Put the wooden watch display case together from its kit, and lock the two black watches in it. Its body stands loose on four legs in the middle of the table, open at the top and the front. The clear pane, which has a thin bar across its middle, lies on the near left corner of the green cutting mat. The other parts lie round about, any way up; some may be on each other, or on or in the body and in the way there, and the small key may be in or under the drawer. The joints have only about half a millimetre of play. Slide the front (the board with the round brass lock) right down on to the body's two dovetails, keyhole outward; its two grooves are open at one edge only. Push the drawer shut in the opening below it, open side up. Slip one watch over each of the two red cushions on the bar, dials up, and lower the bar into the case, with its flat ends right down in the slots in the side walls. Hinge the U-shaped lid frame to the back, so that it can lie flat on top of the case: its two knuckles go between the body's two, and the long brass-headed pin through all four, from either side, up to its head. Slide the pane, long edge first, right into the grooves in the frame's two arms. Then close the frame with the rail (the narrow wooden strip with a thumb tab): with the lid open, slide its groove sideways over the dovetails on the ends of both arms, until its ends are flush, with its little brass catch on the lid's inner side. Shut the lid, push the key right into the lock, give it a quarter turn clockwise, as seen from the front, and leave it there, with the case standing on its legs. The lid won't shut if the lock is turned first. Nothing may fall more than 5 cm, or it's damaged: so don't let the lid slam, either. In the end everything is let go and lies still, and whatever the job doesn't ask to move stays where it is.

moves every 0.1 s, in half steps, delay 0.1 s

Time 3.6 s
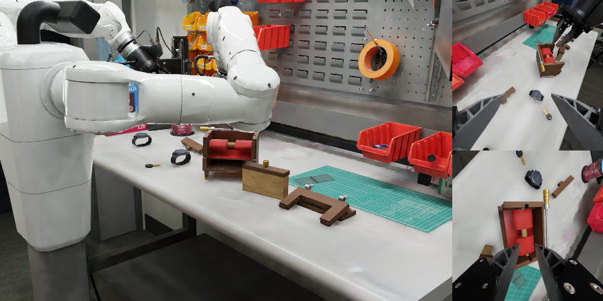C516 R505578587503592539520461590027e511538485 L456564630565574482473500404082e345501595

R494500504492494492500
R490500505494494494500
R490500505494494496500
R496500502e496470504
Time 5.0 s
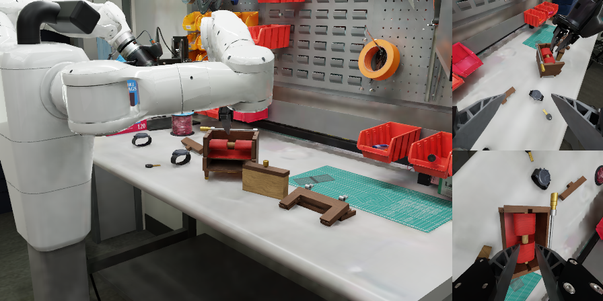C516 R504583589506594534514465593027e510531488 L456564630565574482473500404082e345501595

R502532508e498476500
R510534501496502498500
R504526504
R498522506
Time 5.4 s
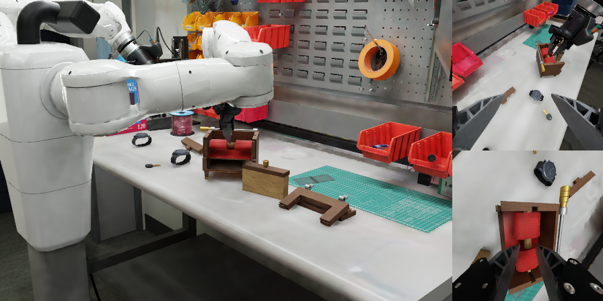C516 R505589590506594534515466593027e510529488 L456564630565574482473500404082e345501595

R498520504
R500514504e498484500
R500514506e498480500
R504512504
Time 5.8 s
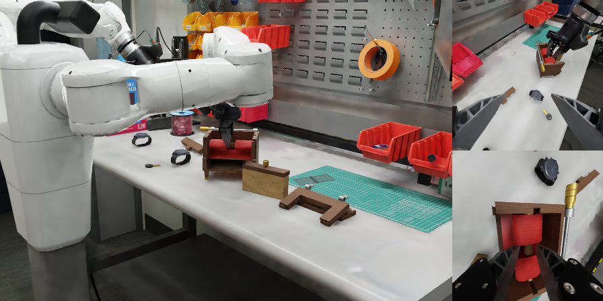C516 R504593591505594534515466593027e510529489 L456564630565574482473500404082e345501595

R500514504
R498510504
R498508502
R498504502
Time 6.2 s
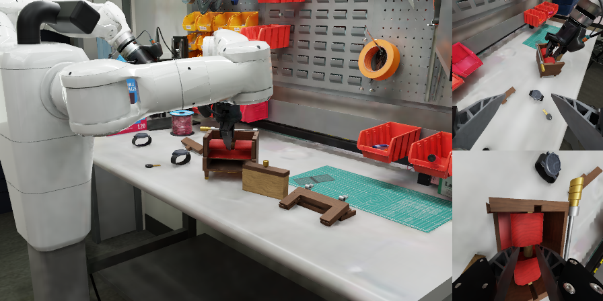C516 R505595591506594533515466593027e509528489 L456564630565574482473500404082e345501595

hold
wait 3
R500500500500500500473
R500500500500500500473
R500500498500500500485
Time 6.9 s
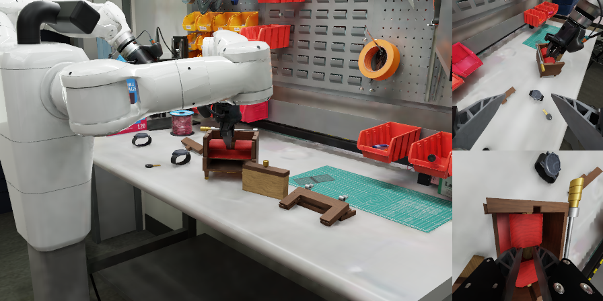C516 R505595592506594534515466593016e509528489 L456564630565574482473500404082e345501595

R500500500500500500485
R500500500500500500485
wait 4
R500494500
R500488500
R500484500
R500500500
R500500500
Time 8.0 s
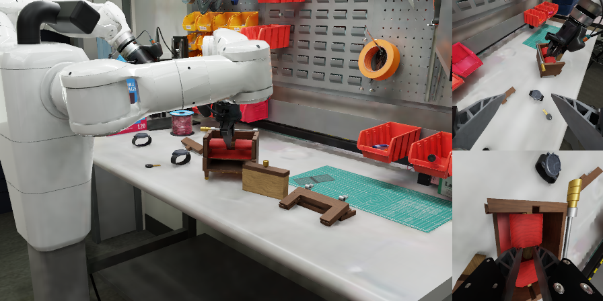C516 R505594591506594533515466593016e509528489 L456564630565574482473500404082e345501595

hold
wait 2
R500492502
R500486504
R500486504
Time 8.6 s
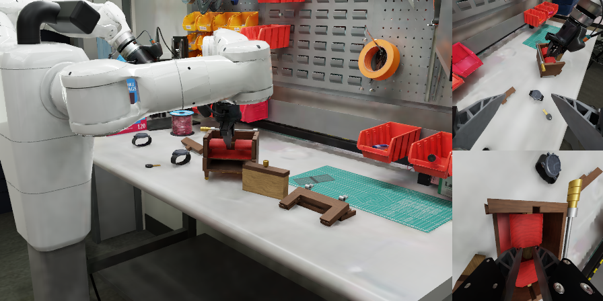C516 R505594591506594533515466593016e509527489 L456564630565574482473500404082e345501595

R500484504
R500482504e496476500
R500480504e496472500
R502480504
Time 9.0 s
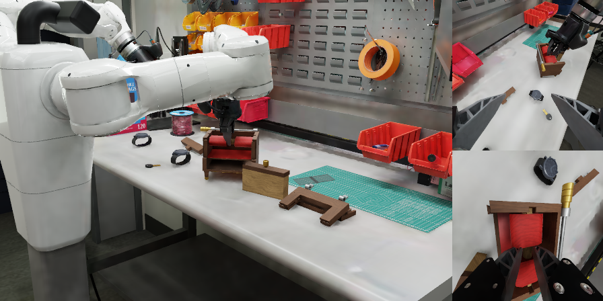C516 R505592591505594533515466593016e509525489 L456564630565574482473500404082e345501595

R500482504
R500482502
R500480502
R500480504e494476500
